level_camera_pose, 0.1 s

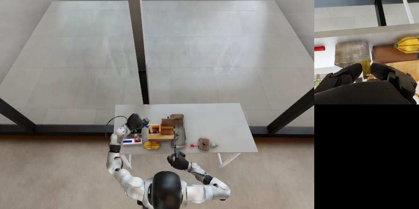R 103 1113 333, -9 59 80, -99 -11 -3, 13, tips -18 89 121, -16 110 114, -53 60 56. L -90 972 470, 39 85 35, 80 -50 33, 12, tips 1 73 125, 0 92 128, 42 40 58. Camera 1204, -1 85 53, 100 1 0
R526778333491559580401489497013t500500500i500500500m500500500 L478743368539585535580450533012t500500500i500500500m500500500

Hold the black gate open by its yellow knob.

R526778333491559580401489497000 L473742367542582538576445535000
